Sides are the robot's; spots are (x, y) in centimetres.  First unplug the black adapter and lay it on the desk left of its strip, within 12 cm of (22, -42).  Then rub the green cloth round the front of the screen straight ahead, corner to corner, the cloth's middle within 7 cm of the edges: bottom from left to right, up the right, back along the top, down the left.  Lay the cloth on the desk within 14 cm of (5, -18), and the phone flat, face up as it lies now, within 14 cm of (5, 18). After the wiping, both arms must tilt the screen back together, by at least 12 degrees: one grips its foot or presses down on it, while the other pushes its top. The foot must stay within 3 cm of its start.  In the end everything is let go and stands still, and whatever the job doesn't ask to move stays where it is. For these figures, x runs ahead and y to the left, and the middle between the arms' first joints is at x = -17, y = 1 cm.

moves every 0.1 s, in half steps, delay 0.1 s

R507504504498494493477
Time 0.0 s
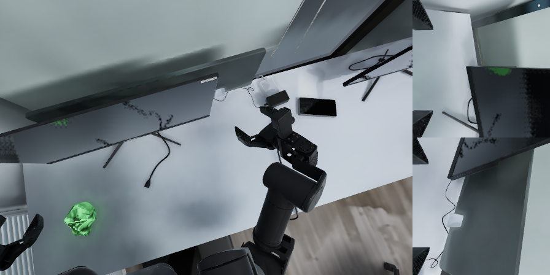C578 R535671309448558563577501563108e541662196 L360671230497556583600499504109e410636109

R512506509497488487477
R525512517494480474481
R532516521491474465492e595452533
R537518526490470460500e601440541
R539520525490468460500
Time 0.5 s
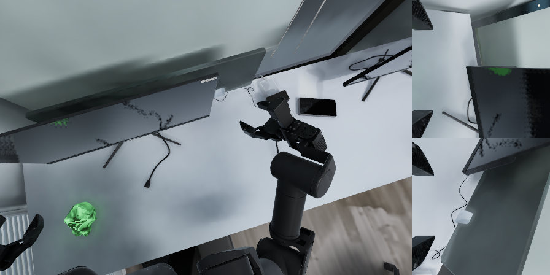C578 R540673313451571552565490575085e554655201 L360671230497556583600499504109e410636109

R539520525490468460500
R541520527490470460500
R539518527490470460500
R539518527490468460500e556422554
R541516527490468460500e550418554
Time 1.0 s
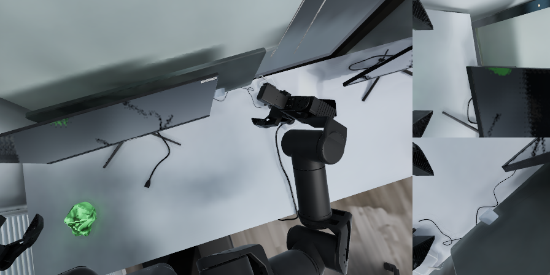C578 R549678319468589533535479591085e571640214 L360671230497556583600499504109e410636109

R543518526488470458500
R541518527490470458500
R541516527490468458500
R541514527490468460500
R542512529490470460500
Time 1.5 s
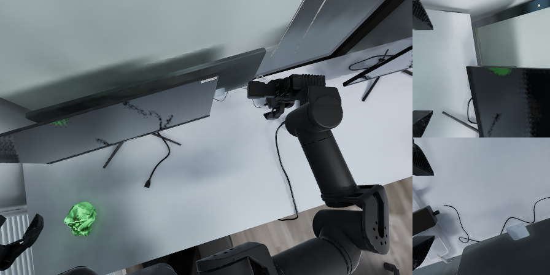C578 R559683326495598518500482598085e578622228 L360671230497556583600499504109e410636109

R542512529492470461500
R540512531492470461500
R534510527493474465500
R524506527494478474500
R516506519494484482500
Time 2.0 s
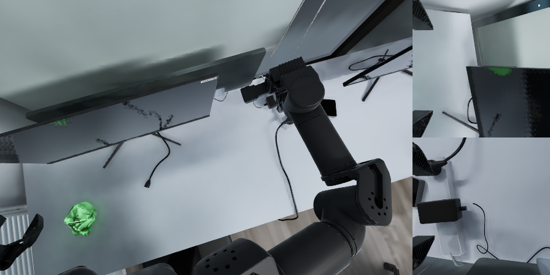C578 R570686333525596513470495595085e576615239 L360671230497556583600499504109e410636109

R511504513497488487500
R504502507500494494500
hold
hold
hold
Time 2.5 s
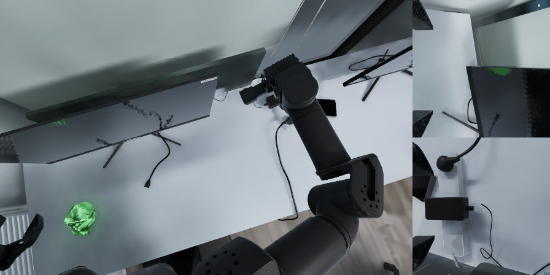C578 R572687335531594513463499593085e573617242 L360671230497556583600499504109e410636109

R505516503
R511530507
R518556509498498499500
R524570510
R521568507
R519556507500498500500
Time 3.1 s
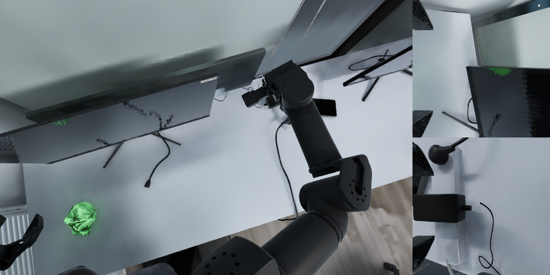C578 R576698337532594513462500592085e570621244 L360671230497556583600499504109e410636109

R513540505
R510530503
R503514503
hold
hold
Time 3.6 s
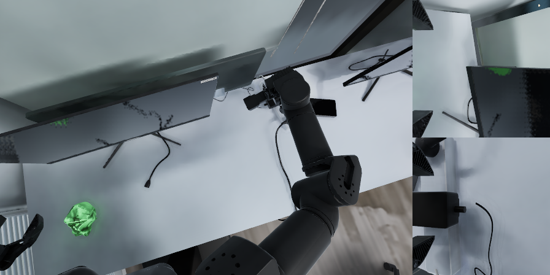C578 R578706338531594514461500592085e567624245 L360671230497556583600499504109e410636109

hold
hold
R500500500500500500460
R500500500500500500460
R500500500500500500460
R500500500500500500460
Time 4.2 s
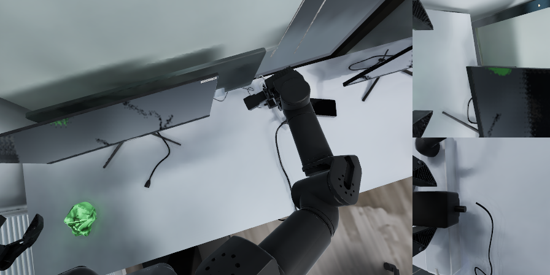C578 R578706338531594514461500592053e567624245 L360671230497556583600499504109e410636109

R500500500500500500460
R500500500500500500460
R500500500500500500460
hold
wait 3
R500476500
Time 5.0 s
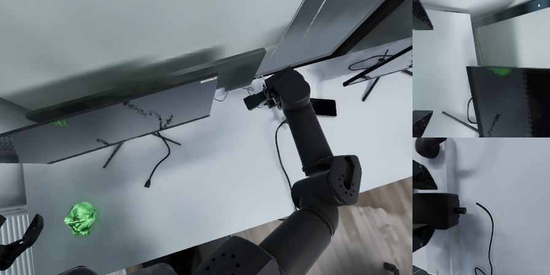C578 R578706338532594514461500592049e568623245 L360671230497556583600499504109e410636109

R500452500
R491422494501502504490
R481406485500504506490
R444448453496502514490
R410492423492502523490
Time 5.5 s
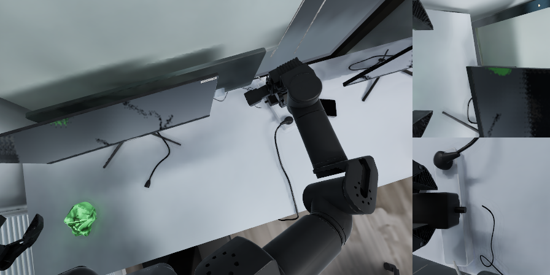C578 R573693335527596512462499593048e573619242 L360671230497556583600499504109e410636109

R399518404486502523490
R402516407488504524490
R413542420490502522490
R429566430492502516490
R458584454493502511490
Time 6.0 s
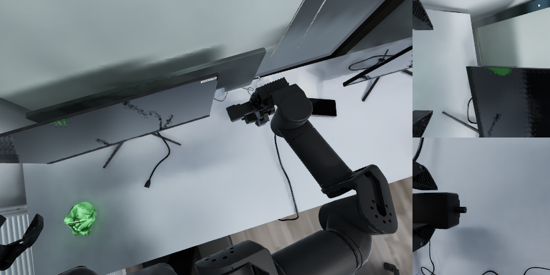C578 R549698315506600504466499594048e578617233 L360671230497556583600499504109e410636109

R484584481
R501562496
R498540499
R499516502
R498504499
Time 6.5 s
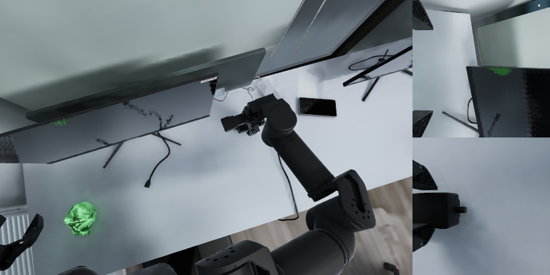C578 R546714311503600502466500594048e575625231 L360671230497556583600499504109e410636109

hold
hold
R500498500500500500540
R500498500500500500540
R502498501500500500540
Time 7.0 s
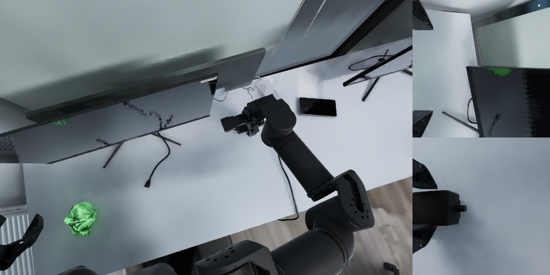C578 R545714310503600501466500594060e575626231 L360671230497556583600499504109e410636109

R502500501500500500538
R502500501500500500525
R502500501498500499515
R500500500500500500505
hold
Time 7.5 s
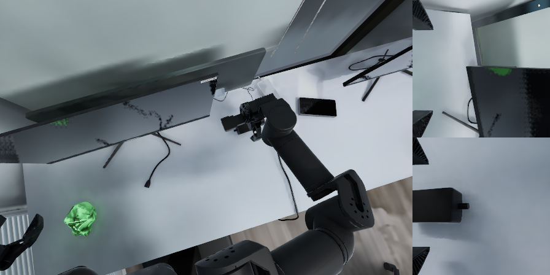C578 R546714311503600501466500594108e575626231 L360671230497556583600499504109e410636109

hold
hold
hold
R500476500
R500452500
R494414492500496500500
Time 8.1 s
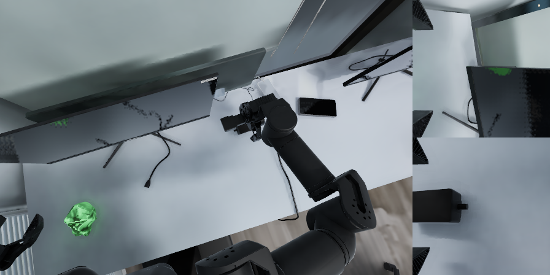C578 R545711310502600501466500594108e576624230 L360671230497556583600499504109e410636109

R482390481502492501500
R450410454505480505500
R424446420506470510500
R411474398503466511500
R409482398503466511500
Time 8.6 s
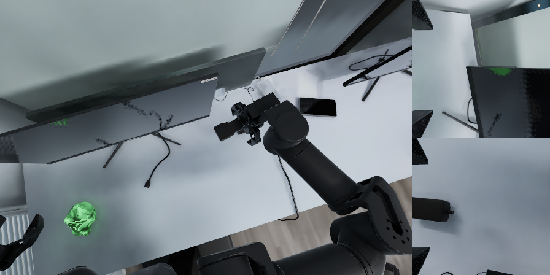C578 R533691300497600505452494587108e583614224 L360671230497556583600499504109e410636109

R401484402505466512500
R398484408505466512500
R393488410503466513500
R390492414505468514500
R387496417505468512500
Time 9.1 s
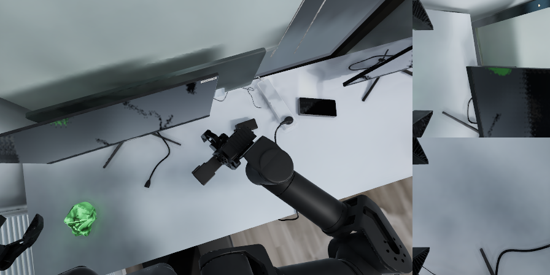C578 R507686277484599507429484569108e583619216 L360671230497556583600499504109e410636109

R385498419503468511500
R383500426504468509500
R380502430504470509500
R372502434505470512500
R364500434505470514500
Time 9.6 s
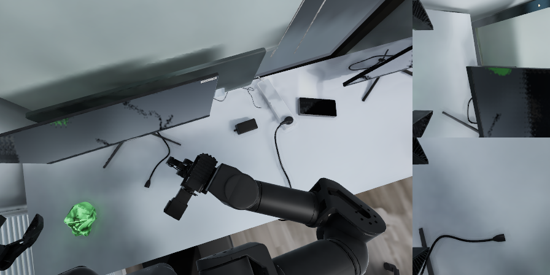C578 R479687258475597506415475547108e577626225 L360671230497556583600499504109e410636109

R367500432503470513500
R369502433503472513500
R371504433503472513500
R371504432503470513500
R372506434503472511500e395550522
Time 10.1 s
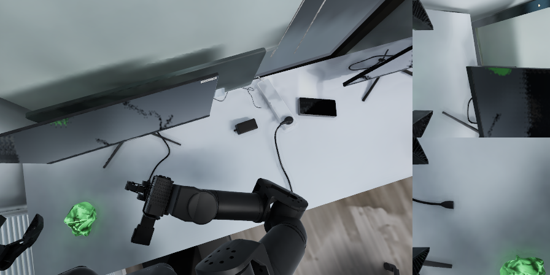C578 R446688242464593502409465523108e553651227 L360671230497556583600499504109e410636109

R374506434504472509500e394538526
R374508436504472509500
R374512436503472511500
R375516439504472509500
R377518441504474509500
